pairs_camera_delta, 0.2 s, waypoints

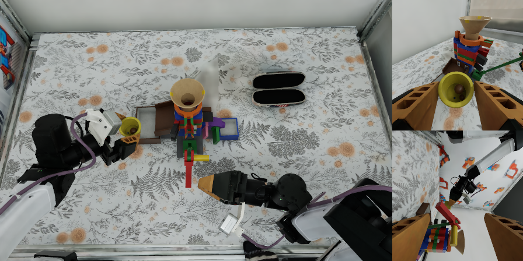R 16 120 694, -99 -16 3, 1 -23 -97, 92. L -167 -5 763, 72 -40 56, 63 71 -31, 54. Camera 845, -1 -42 -91

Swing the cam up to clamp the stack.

R: position x=+0 y=+7 z=+5 rotation rx=-0.9 ry=+0.4 rz=-1.0 grip=+1 | L: position x=+0 y=+0 z=+1 rotation rx=+0.5 ry=+0.0 rz=+0.2 grip=-11
